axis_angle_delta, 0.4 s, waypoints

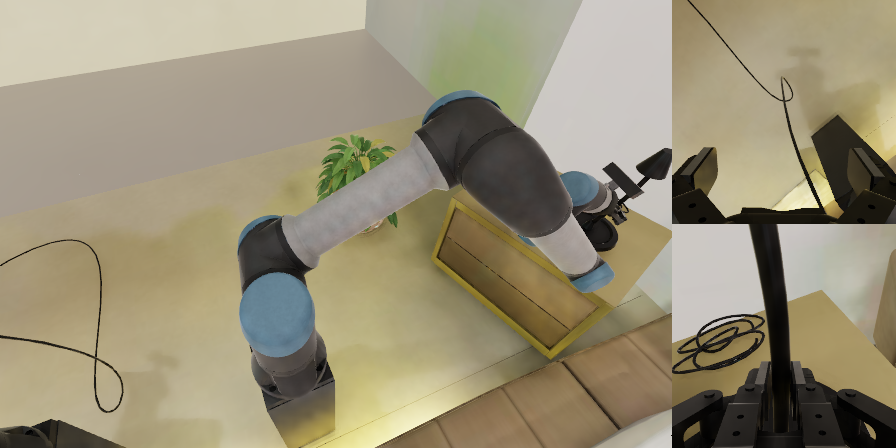R 26 -1165 504, -1 -85 -53, -98 10 -14, 13. L 332 250 751, 1 -2 -100, -66 -75 1, 85. Camera -279 -233 1152, 62 -26 -74, -39 -92 0

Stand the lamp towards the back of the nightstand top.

right position: -2.8 -7.9 -0.3; rotation: -0.16 -0.01 0.99 3.2; gripper: 0.0
left position: 0.0 0.0 0.0
